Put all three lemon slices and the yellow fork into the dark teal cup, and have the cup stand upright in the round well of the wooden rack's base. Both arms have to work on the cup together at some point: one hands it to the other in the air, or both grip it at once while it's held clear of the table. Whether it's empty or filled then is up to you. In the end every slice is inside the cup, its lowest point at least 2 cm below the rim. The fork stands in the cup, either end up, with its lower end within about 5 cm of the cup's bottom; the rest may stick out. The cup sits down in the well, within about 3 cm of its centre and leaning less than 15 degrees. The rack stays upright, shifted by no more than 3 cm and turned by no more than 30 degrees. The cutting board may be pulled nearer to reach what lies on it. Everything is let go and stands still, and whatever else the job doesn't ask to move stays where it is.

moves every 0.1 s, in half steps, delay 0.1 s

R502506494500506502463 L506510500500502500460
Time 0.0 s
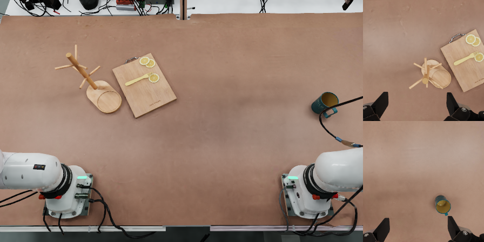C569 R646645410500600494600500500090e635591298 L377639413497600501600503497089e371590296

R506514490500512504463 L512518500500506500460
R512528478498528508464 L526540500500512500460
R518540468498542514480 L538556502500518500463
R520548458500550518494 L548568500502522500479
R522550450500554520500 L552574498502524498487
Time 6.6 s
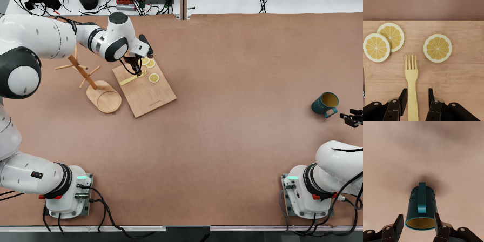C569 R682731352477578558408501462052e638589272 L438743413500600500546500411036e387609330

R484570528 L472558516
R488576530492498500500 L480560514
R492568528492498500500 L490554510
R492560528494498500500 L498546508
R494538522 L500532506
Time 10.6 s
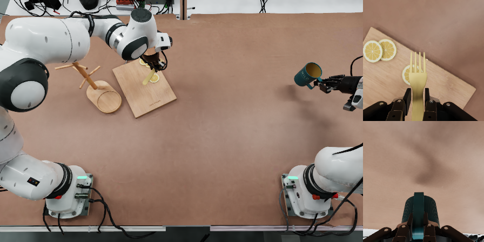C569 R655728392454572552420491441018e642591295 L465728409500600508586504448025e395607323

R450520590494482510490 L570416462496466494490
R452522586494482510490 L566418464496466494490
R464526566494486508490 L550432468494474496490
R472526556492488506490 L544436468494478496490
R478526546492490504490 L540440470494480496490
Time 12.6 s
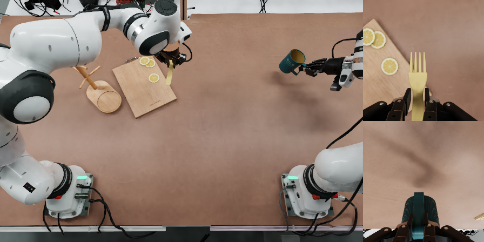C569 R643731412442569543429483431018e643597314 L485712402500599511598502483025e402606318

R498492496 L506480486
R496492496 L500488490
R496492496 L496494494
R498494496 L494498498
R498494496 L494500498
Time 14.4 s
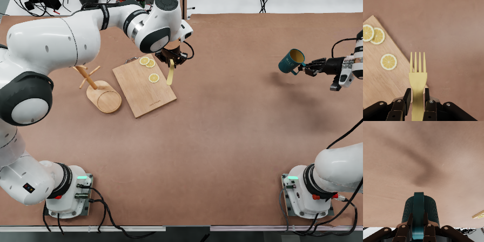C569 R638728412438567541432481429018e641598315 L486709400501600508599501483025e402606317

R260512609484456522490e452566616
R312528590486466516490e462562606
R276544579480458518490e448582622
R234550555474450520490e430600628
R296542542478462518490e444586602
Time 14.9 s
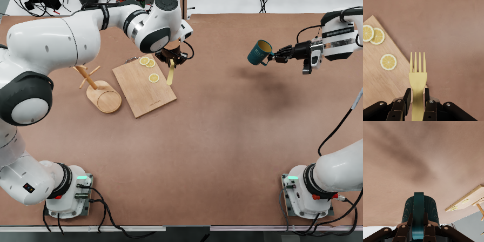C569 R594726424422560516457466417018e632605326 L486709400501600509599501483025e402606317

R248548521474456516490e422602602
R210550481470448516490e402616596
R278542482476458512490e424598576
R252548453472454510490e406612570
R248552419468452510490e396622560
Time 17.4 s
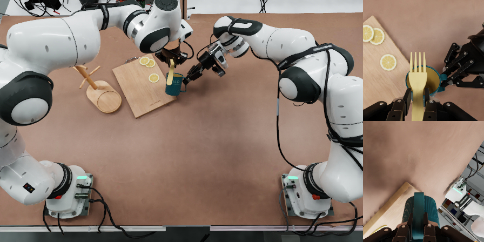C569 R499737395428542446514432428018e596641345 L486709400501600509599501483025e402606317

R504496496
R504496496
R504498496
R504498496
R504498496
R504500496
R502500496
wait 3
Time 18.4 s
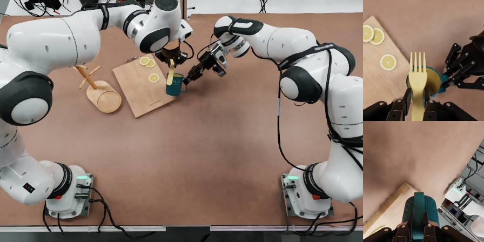C569 R499737394428542446513431429018e596640345 L486709400501600509599501483025e402606317

hold
hold
L502498506506500498490
L504494512510500498490
L508488528524500496490
L506480542536500496490
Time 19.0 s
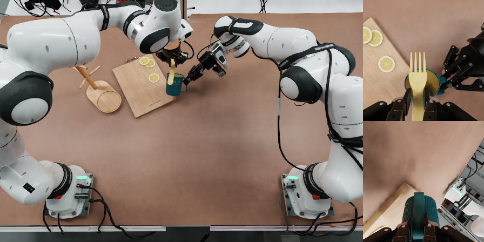C569 R499737394428542445513431429018e597640344 L488709401503599511599499483025e402606317

L506474550548498496490
L502466550552498496490
L502466546552498496490
L502466544550498496490
L500480538542496496490
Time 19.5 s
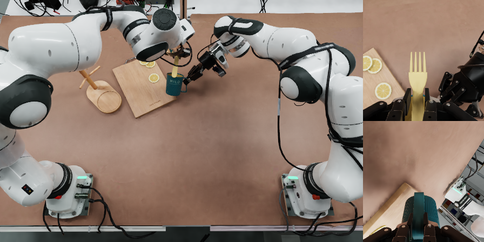C569 R499737394428543446513431429018e597640344 L492706412508592538598498482025e402604315

L498494534536496498490
L496516528528498498490
L498534522520498500490
L500554512514498500490
L500568506510498500490
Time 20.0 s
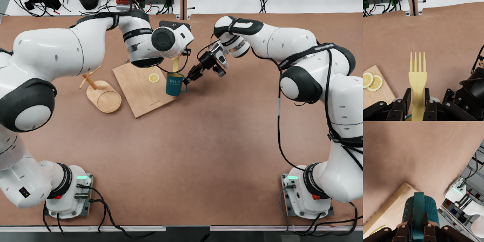C569 R499737394428543446513431428018e597640344 L492708417510584553598499482025e404605313

L502574494508498500490
L500572486
L500548490
L500536488
L498526488506500502490
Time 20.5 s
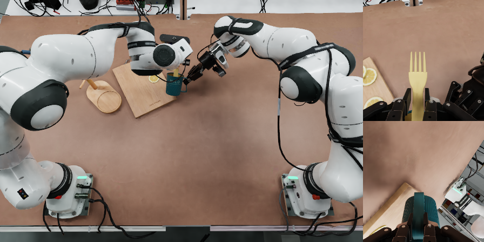C569 R499737394428543446513432428018e597640344 L491721414510583554599499483025e408608315

L496524488506500502490
L496524488506500502490
L498522492506500500490
L498520496506500500490
L498516498506500500490
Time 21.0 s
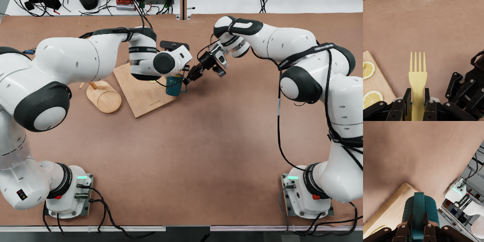C569 R499737394428543446513432428018e596640344 L491726410510584554598499483025e409608315

L498516498506498502490
L500514498506498502490
L500514498506500502490
L500510502508500500490
L500504506508500500490
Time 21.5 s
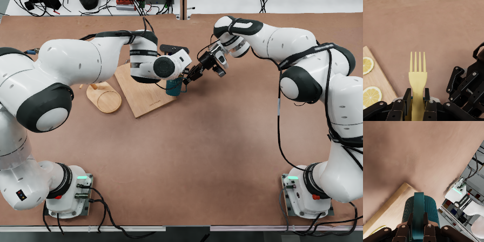C569 R499737394428543446513432428018e596640344 L490729408510584554599500483025e410609315

L500502508506500500490
L500500508506500502490
L502498508506500502490
L502498508506500502490
L502500506
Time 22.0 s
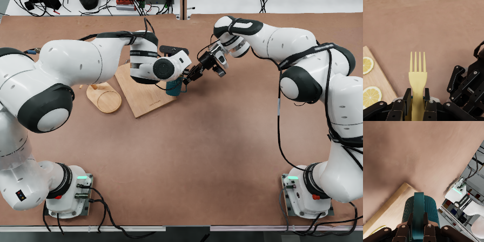C569 R499737394428543446513432428018e596640344 L490730408510583555598500483025e410609314

L502500506
L502500506
L502500506
L502500506
L504498506
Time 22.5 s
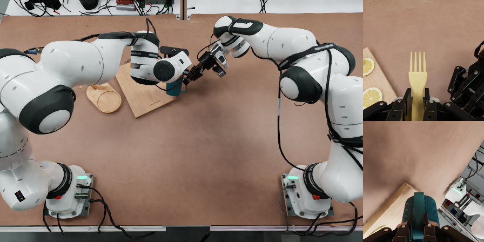C569 R499737394428543446513432428018e596640344 L490730408509582556598501483025e411609314

L504498504
L504500502
hold
hold
hold
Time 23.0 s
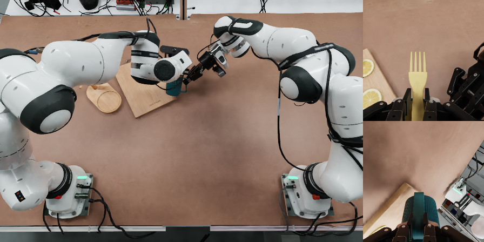C569 R499737394428543446513432428018e596640344 L490730409510582556598501483025e411609314

hold
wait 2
L500498500500500500514
L500498500500500500512
L498498500500500500512
L498500500500500500506
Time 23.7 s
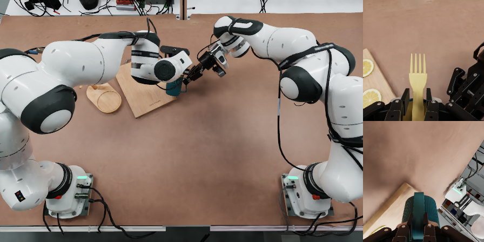C569 R499737394428543446513432428018e596640344 L491730409510582556598500483033e411610314

hold
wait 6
L498476504500498500500
L496452508498496500500
L472450514492484496540
L448454514486474494540
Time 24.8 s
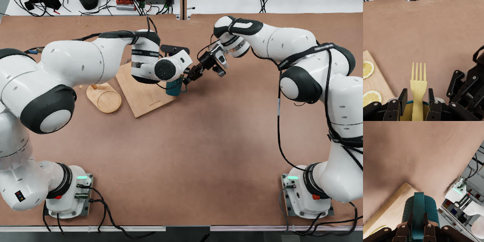C569 R499737394428543446513432428018e596640344 L491728410509582557599500484036e411609314

L426474512478466492540
L414494510474460490527
L412512508472458490514
L416524506470458488500
L426532510470458488500
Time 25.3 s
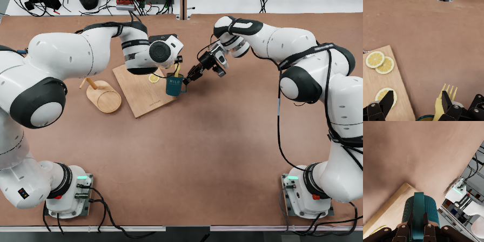C569 R499737394428543446513432428018e596640344 L478725417501587550599494509076e406608316

L434538516470458488500
L442544524470456488500
L452550534470456488500
L460552542472458486500
L464556546472458486500
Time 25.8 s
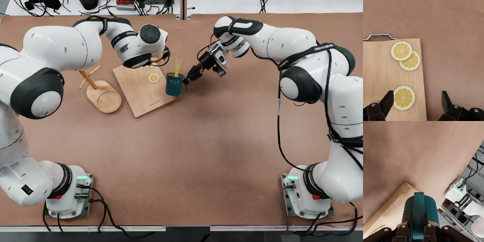C569 R499737394428543446513432428018e596640344 L463731422494593535591491540076e403609322

L464556548472458484500
L464556548472458484500
L466552548472458484500
L468552548472456484500
L470550548472456482500
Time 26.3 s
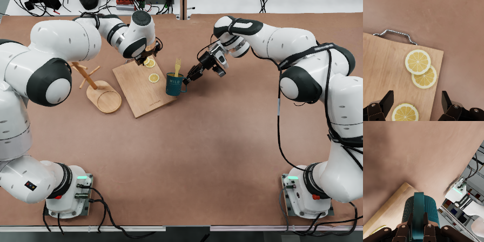C569 R499737394428543446513432428018e596640344 L452741431492598519575493566076e402617332

L474548546474456482500
L490538534480468484500
L498536528482472486500
L506534520484476486500
L508530516484478486500
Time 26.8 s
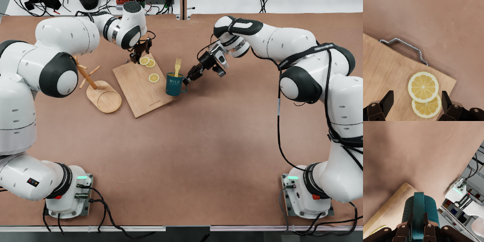C569 R499737394428543446513432428018e596640344 L443748439494600507558498582076e399626340

L512524512488484486500
L514522508490488488500
L518522502492492488500
L520522498492494490500
L522522498492496490500
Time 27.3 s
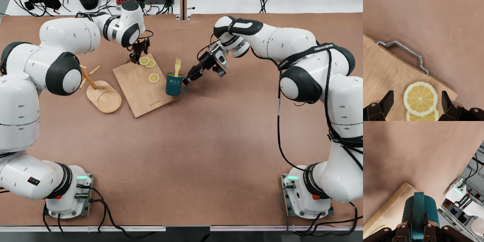C569 R499737394428543446513432428018e596640344 L441753441495600503551500586076e399631344

L522520498494496490500
L520518498494496490500
L520518498494498490500
L520512498494498490500
L520508498496498490500
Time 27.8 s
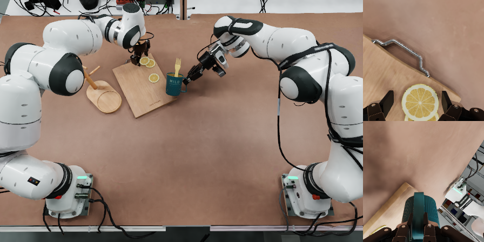C569 R499737394428543446513432428018e596640344 L441757441495600502550501586076e399633345

L520504498496498490500
L520502498496498488500
L520502498496498488500
L520502498496498488500
L516502500496500492500
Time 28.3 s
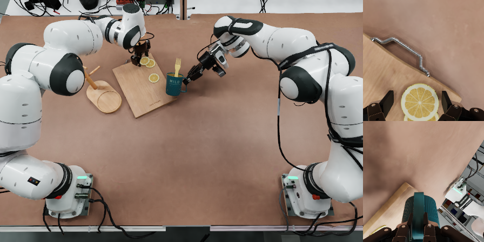C569 R499737394428543446513432428018e596640344 L442757441497600501549501587076e399634345

L512502502498502494500
L508502502
L504502500
hold
hold
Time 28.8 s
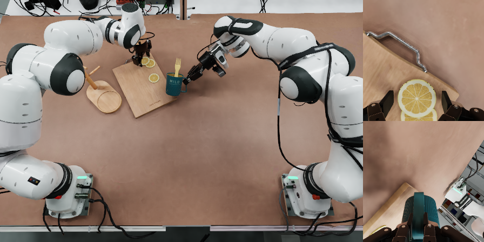C569 R499737394428543446513432428018e596640344 L444757441500600500550500587076e399635346

hold
hold
L498498500500500500464
L498498500500500500464
L498498500500500500465
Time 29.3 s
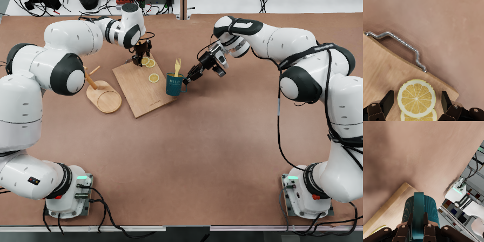C569 R499737394428543446513432428018e596640344 L444757441500600500550500587068e399635346

L498500498500500500480
L498500496498500500483
L498500496498500500483
L498500496500500500483
L498500496
L498500496
L498500496
L498500496
L502470492500502502490
L504442490500504502490
L526410470504520504490
L542384450510534506490
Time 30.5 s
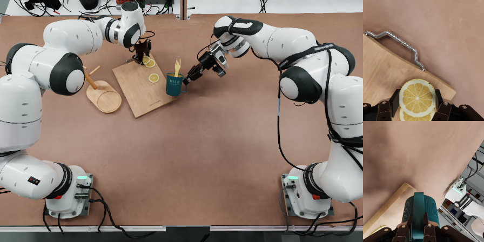C569 R499737394428543446513432428018e596640344 L445755442501600500551499586057e399633345

L556372430514546510490
L554372416516550514490
L550378412518554516490
L546386416518554516490
L540402422520554516490
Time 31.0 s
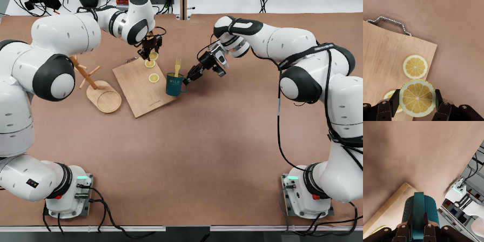C569 R499737394428543446513432428018e596640344 L460734432501600507573495568057e401620335

L540416430520554514490
L540438438522556514490
L542454446522556512490
L544472450522556512490
L546480454522556512490
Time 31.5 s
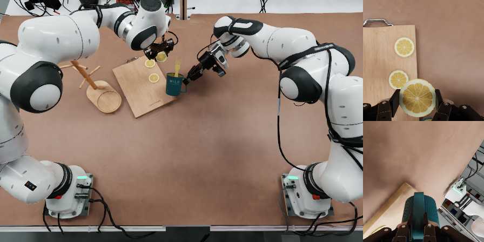C569 R499737394428543446513432428018e596640344 L472722420500599516592494538057e401611325

L550484456524556512490
L552482458524556510490
L552482458522554510490
L546480458522552510490
L528482470518538508490
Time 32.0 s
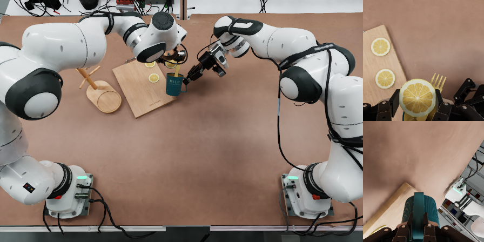C569 R499737394428543446513432428018e596640344 L485721411503597526600496504057e403609321

L516492474516530506490
L508500478514524506490
L504506478514520504490
L500500484512514504490
L496502486510510502490
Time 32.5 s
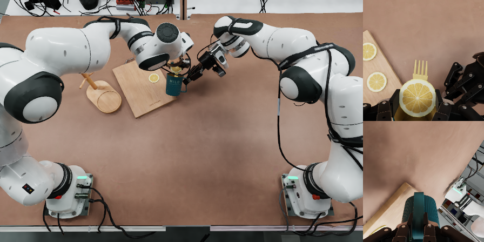C569 R499737394428543446513432428018e596640344 L490723406506595530599499486057e405609319

L494500490508506502490
L492502492508506502490
L492504492508504502490
L494504492510504502490
L494506492510504502490
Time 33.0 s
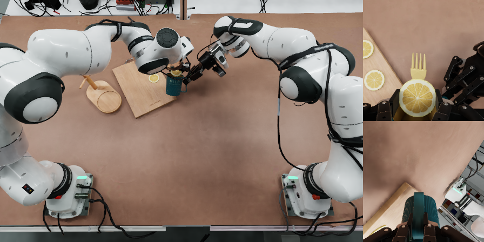C569 R499737394428543446513432428018e596640344 L490726404506595530599499484057e405609319

L496502496510502502490
L496498498508500502490
L496494502508500500490
L496494504510500500490
L496494504510500500490
L496492504508500502490
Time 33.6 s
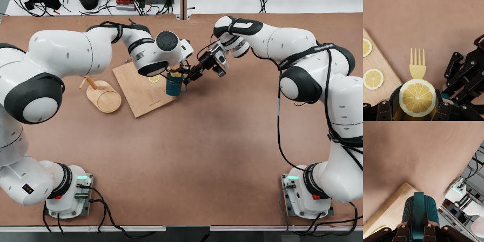C569 R499737394428543446513432428018e596640344 L490727403506595530599499483057e405609319

L496492502506500502490
L496492500
L496492500
L496492498
L496494498
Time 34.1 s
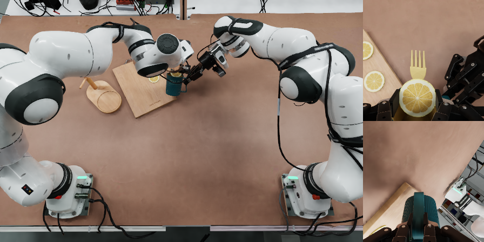C569 R499737394428543446513432428018e596640344 L490727404505594533599500483057e405608318

L496496498
hold
hold
hold
hold
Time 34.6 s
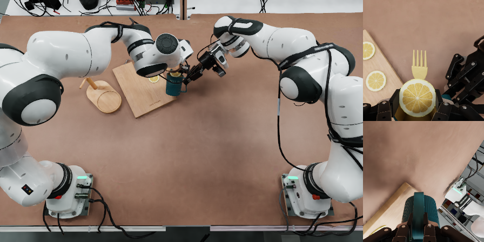C569 R499737394428543446513432428018e596640344 L489726404505594533599500483057e405608318

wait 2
L502502502500500500514
L502502502500500500511
L502502502500500500511
L502502502500500500505
hold
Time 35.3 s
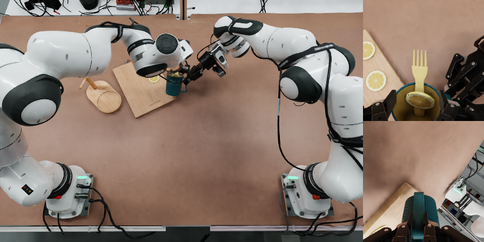C569 R499737394428543446513432428018e596640344 L489726403505594533599501483069e405608318

hold
hold
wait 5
L500478506
L500454512
L480460524492500500508
